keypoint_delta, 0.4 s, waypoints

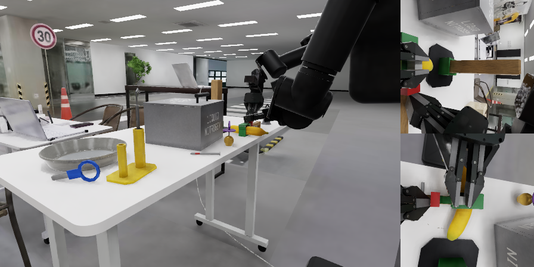R 230 186 1076, -20 91 -37, -88 0 47, 0. L 206 169 1013, -82 27 51, 53 1 85, 14. Camera 240, 0 23 97, 100 0 0

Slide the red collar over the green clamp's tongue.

R498500485495499501496499502 L500500500496500495503500505
